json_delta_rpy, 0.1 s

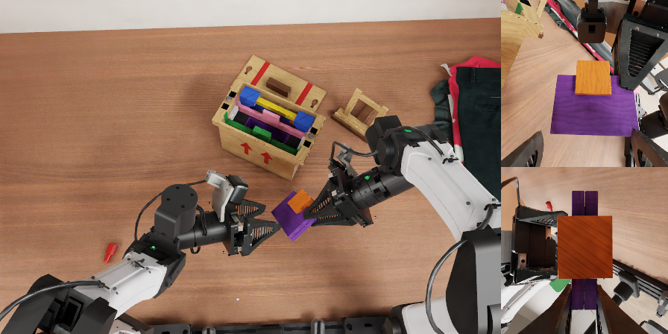R 208 -87 153, -25 80 -55, -36 -60 -71, 18. L 214 -5 129, 20 -94 -28, -68 -34 65, 69. Camera 24 31 896, 36 -1 -93, -4 -100 0

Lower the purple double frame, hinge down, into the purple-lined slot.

{"right": {"position": {"x": 4.0, "y": -0.8, "z": 5.9}, "rotation": {"roll": -1.2, "pitch": -3.0, "yaw": 2.3}, "grip": 0.00}, "left": {"position": {"x": 2.9, "y": 10.1, "z": -0.2}, "rotation": {"roll": 3.0, "pitch": 1.3, "yaw": -0.1}, "grip": 0.42}}
